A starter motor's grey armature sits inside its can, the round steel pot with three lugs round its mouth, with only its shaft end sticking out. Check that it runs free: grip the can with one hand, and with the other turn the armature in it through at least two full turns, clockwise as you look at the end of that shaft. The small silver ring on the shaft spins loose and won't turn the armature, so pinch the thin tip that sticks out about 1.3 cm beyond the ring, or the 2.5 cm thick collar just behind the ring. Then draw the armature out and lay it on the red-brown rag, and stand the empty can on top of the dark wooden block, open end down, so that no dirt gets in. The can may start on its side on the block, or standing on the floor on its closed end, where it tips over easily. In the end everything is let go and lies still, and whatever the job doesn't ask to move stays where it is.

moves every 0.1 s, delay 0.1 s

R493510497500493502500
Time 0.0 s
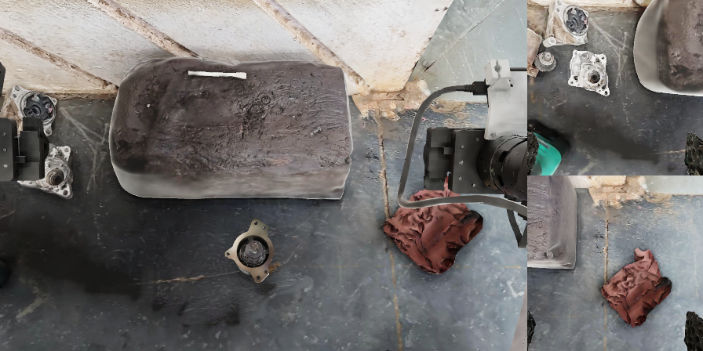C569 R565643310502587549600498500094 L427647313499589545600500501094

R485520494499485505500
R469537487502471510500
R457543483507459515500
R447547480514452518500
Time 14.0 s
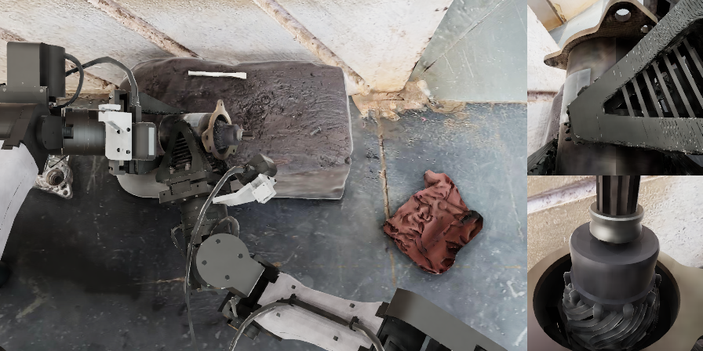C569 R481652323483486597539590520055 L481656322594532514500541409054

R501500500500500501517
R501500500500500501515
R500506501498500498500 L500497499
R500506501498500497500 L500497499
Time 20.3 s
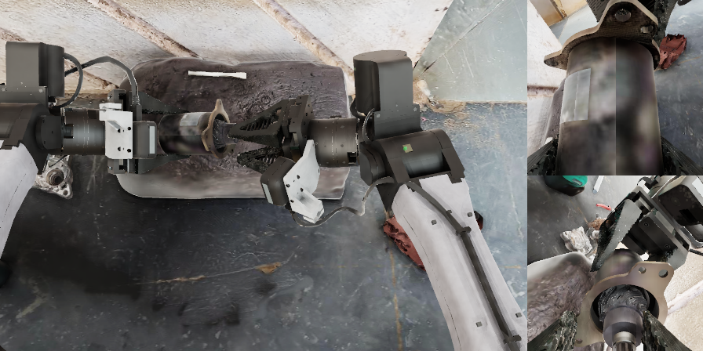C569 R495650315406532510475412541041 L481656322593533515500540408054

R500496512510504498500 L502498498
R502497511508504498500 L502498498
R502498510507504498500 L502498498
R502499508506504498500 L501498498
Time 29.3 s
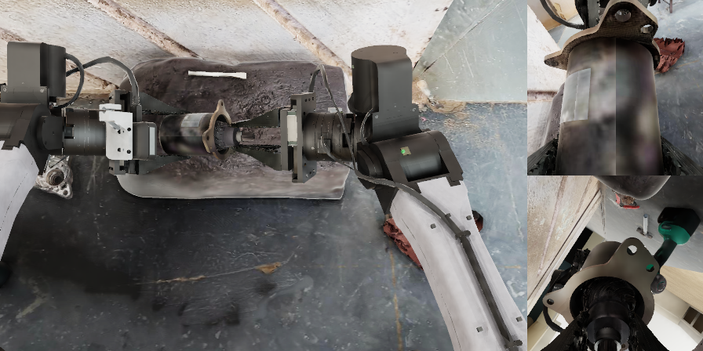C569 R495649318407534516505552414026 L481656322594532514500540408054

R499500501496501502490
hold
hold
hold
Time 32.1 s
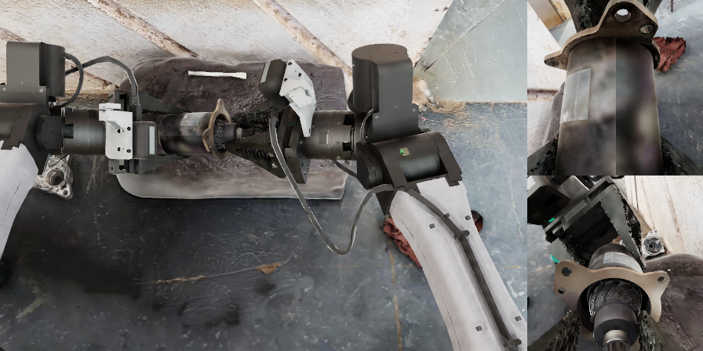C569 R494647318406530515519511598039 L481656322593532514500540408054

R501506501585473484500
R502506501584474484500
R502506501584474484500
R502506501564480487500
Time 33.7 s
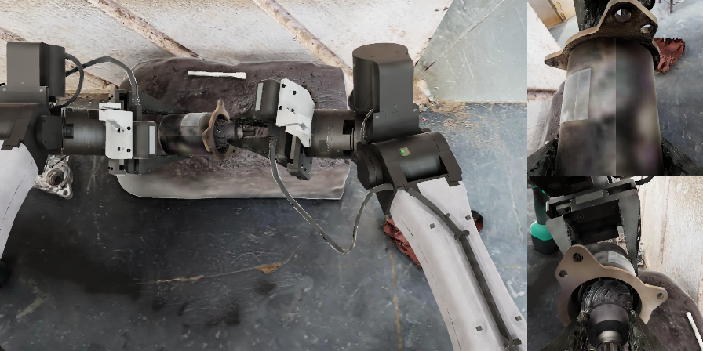C569 R494647319407531517516493599026 L481656322594532514500539408054

R500504497411529513490
R500504497411529513490
R499503496411528514490
R499502496412528514490
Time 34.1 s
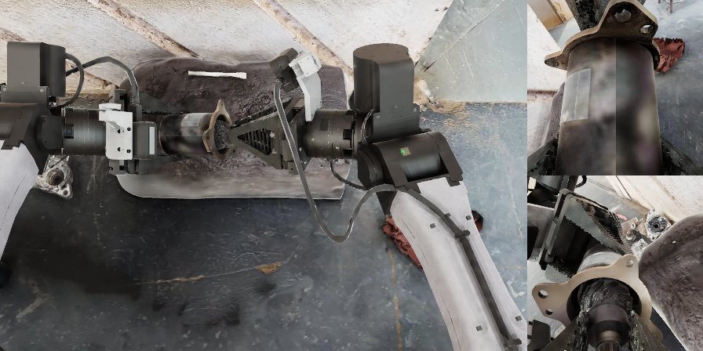C569 R495648319407533518536567565026 L481656322594532514500540408054

R498502496412528514490
R498501496413528515490
R498500496413528515490
R497500496414527515490
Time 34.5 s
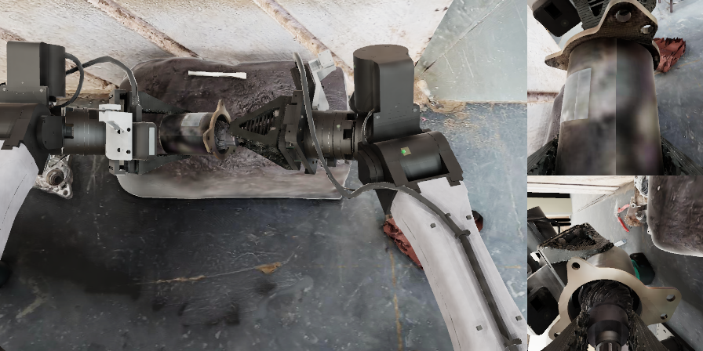C569 R495649319408534518531594485026 L481655322594532514500541409054

R497499497415527515490
R497498497435520511490
R497498497456513508490
R497497498475507505514 L499501499
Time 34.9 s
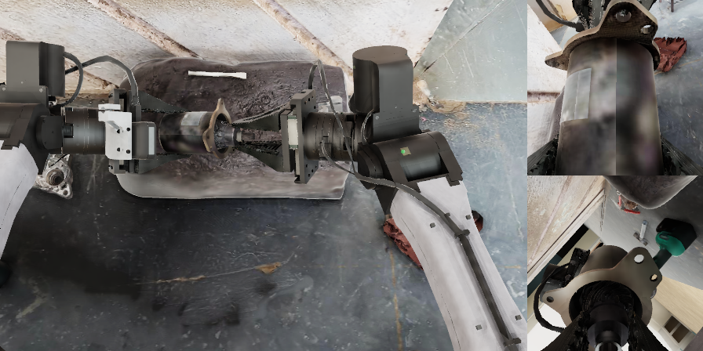C569 R495649319407534517508561421026 L481655322594532514500542409054

R497497498485504503515 L500501499
R498498499514494498511 L500501499
R499501500540486493500
R500502500561480489500
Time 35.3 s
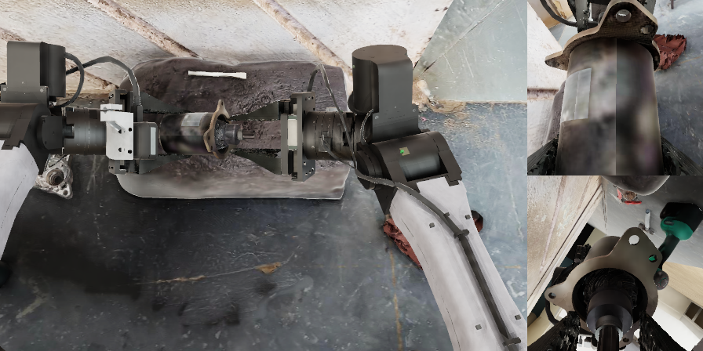C569 R494648318406532515506557418039 L481656322593533515500541409054

R500503501572477487500
R501503501578475486500
R501504500581474485500
R501504500583474485500
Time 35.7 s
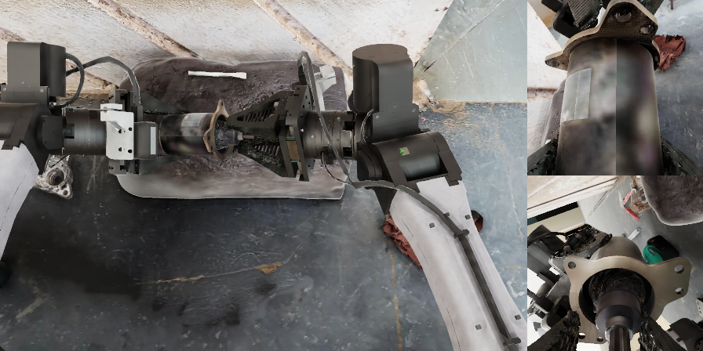C569 R494648318406531515526593472039 L481656322593533515500540408054

R501504501583473484500
R501504501584473484500
R501504501585473484500
R501503501585473484500
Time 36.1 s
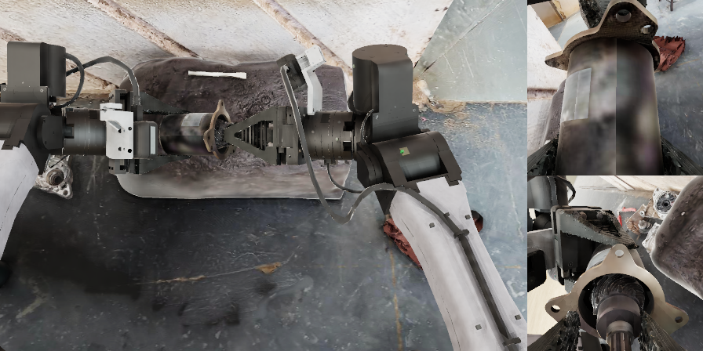C569 R494648318406531515534579551039 L481656322593533514500540408054

R501503501586473484500
R500503501586473484500
R501503501586473484500
R501503501586473484500
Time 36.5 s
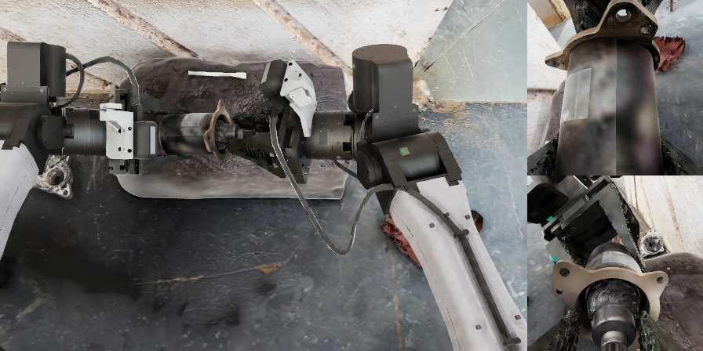C569 R494648318406531515519511597039 L481656322593533514500540408054

R501504500585473484500
R501504500585473484500
R501504500584473485500
R501504500564480487500
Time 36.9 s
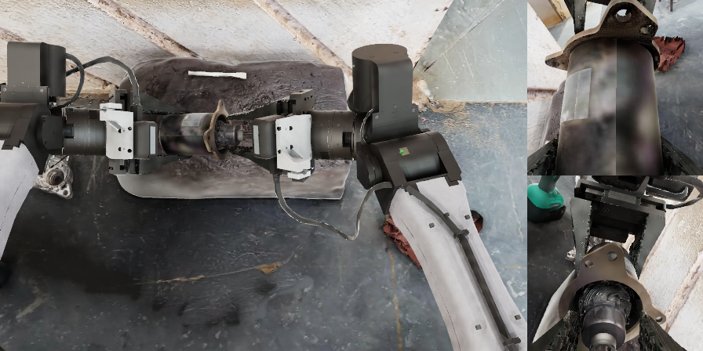C569 R494648318406530515491435575039 L481656322593533514500540408054

R501505500545486490500
R501505500525493493500
R501505500513497495500
R501505500505499496500
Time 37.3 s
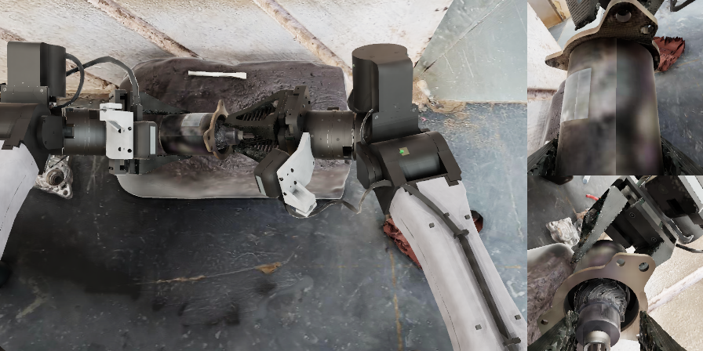C569 R494648318406530515477410536039 L481656322593533514500540408054

R501505500502500497500
R501505500500501497500
R501505500500501497500
R501505500499501497500
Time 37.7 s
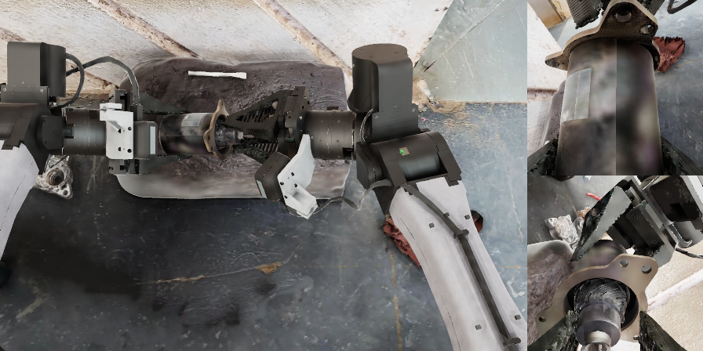C569 R494648318406530515476408532039 L481656322593533514500540408054

R502505500498502497500
R502505500498502498500
R502504500498502498500
R501503500
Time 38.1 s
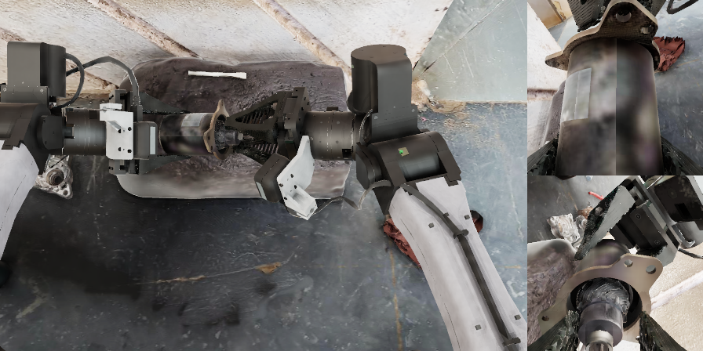C569 R494648318406531515475408531039 L481656322593533514500540408054

R501502499
hold
hold
hold
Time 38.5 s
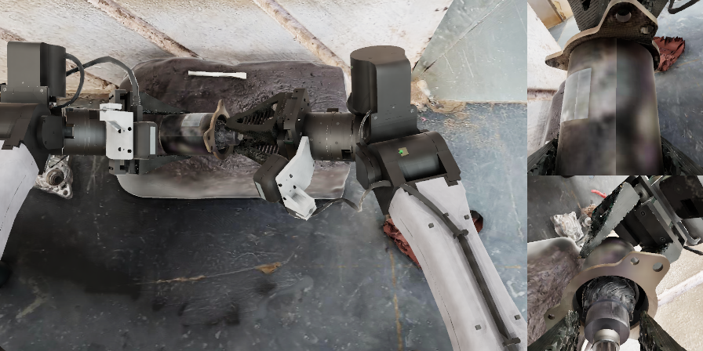C569 R494649318407533516474409533039 L481656322593533514500540408054

hold
hold
R500498500499500501461
R500499500498500501461
R500498500476508504476
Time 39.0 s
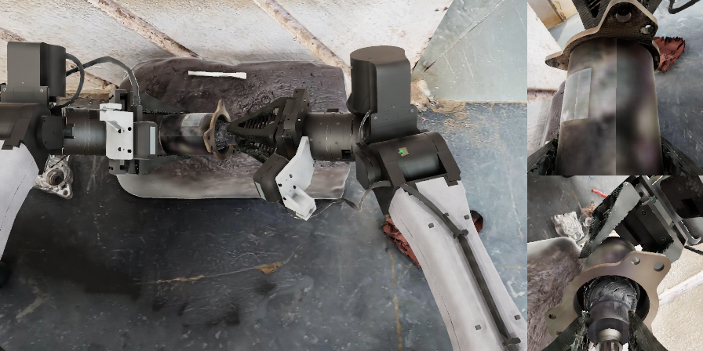C569 R494649318407533516474409533025 L481656322593533514500540408054

R500498500453516508476
R500498500435522511475
R500499500425526513490
R500498500421527513490
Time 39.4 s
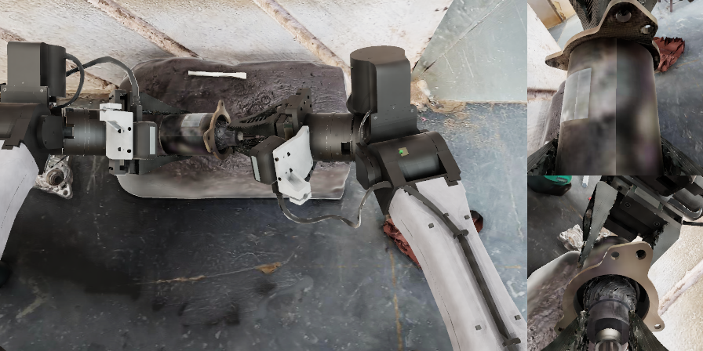C569 R494649318407533516486428568026 L481656322594533514500540408054

R500498500419528514490
R500498500418528514490
R500498500417529514490
R500498500417529514490
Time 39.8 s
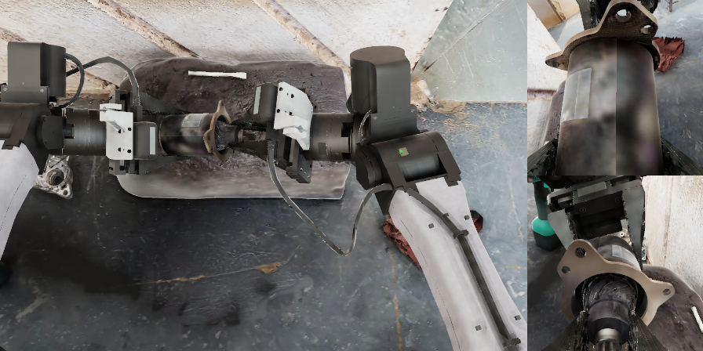C569 R494649318407533516515495599026 L481656322593533514500540408054

R500498500417529514490
R500498500417529514490
R500498501417529514490
R500498501428525512490
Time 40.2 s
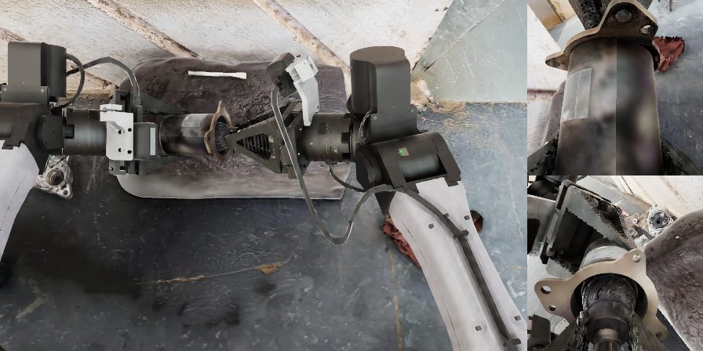C569 R494649318407534516535566566026 L481656322593533514500540408054

R500498501440521510490
R509496498459513507490 L498500500
R518494495475507504490 L496501501
R524492491485503503490 L494502501
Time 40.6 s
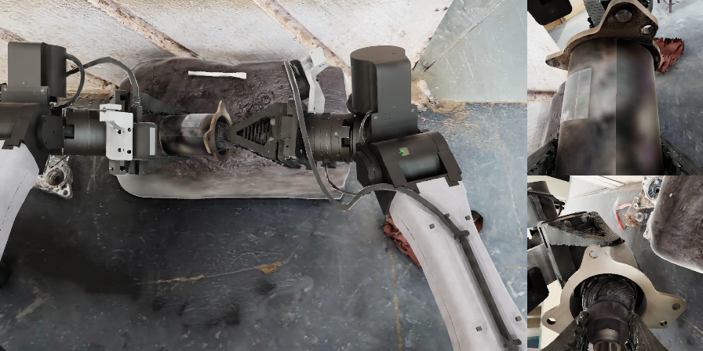C569 R495648318407534515536592516026 L482656321594532513499540408054

R530492489489501502490 L490505503
R531492486494499501490 L487506504
R531492483497497501490 L484506504
R536494496504499496490 L485504503
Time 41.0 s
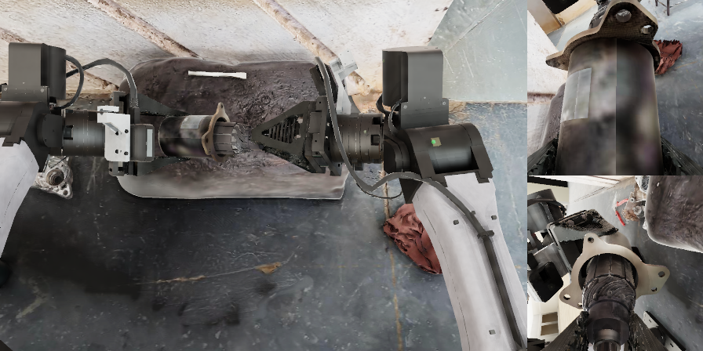C569 R503646316408535515536593505026 L481657321594531512499540408054

R540496509509502492490 L487503503
R538491514521507487490 L492506504489497503490
R535489512530512481490 L497509505478494504490
R529480506537516479490 L501514508460489505490
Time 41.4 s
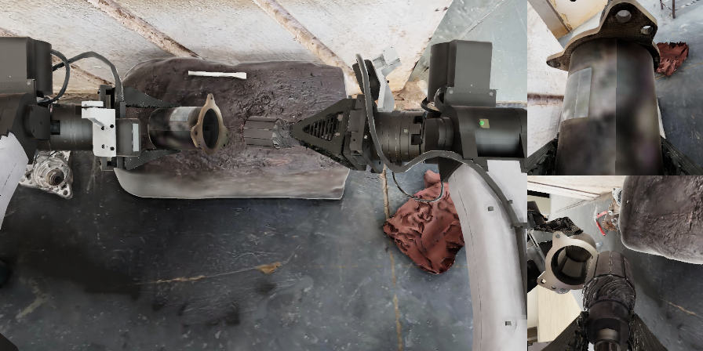C569 R516647318414546524548587507026 L478653323595527514501543410054

R528468505544518478490 L504518509445484506490
R532462513546524479490 L506521510435480507490
R536461523545529479490 L507524510430478509490
R542464529542536482490 L506526510428475511490
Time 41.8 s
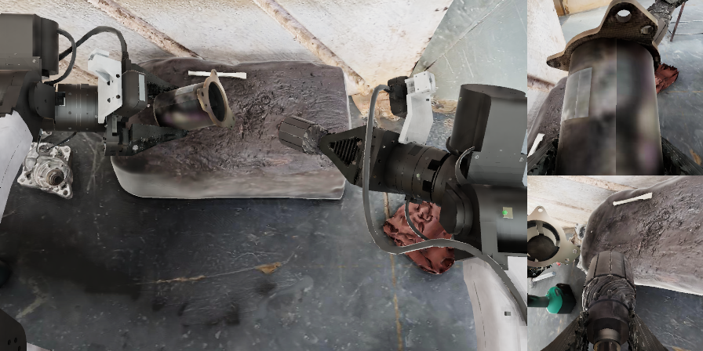C569 R525645314435554554571567519026 L481650327595529512511504401054

R545461531541540484490 L505528510427473512490
R550460530540543487490 L505529509427471514490
R555456527539546490490 L504529509428470515490
R562458523537549492490 L504529509429468516490
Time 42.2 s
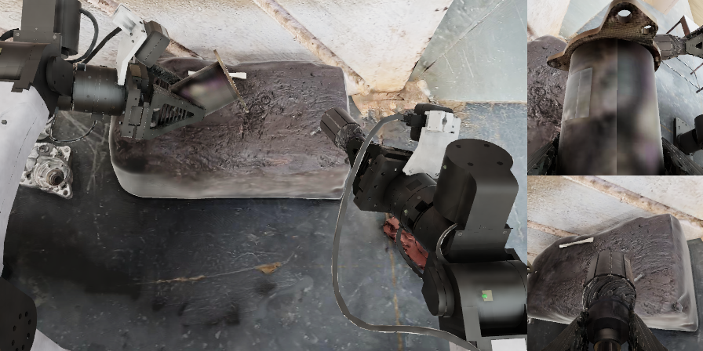C569 R535650316468551580588547506026 L485651331592538508529445421054

R567459518535552494490 L503530508431467516490
R570464511533554495490 L503531507432465517490
R571468505532554496490 L503531507433464518490
R566478500528551496490 L502531507435463519490
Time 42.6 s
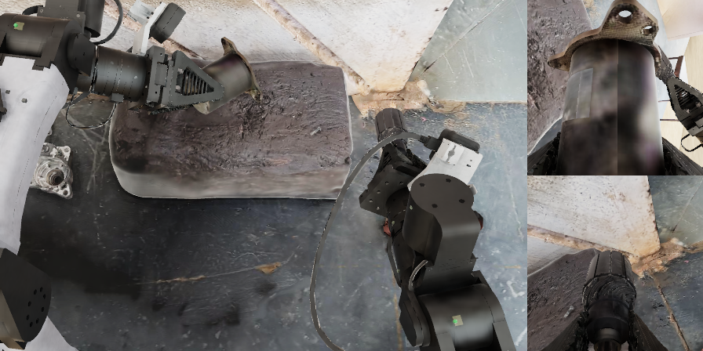C569 R550657317510544589591533474026 L489652334589546504546414477054

R561488496524549495490 L502531507436462520490
R552498493519544494490 L501532506438460520490
R545509493515540492490 L500533505439458521490
R538519490510535489490 L500534504440457522490
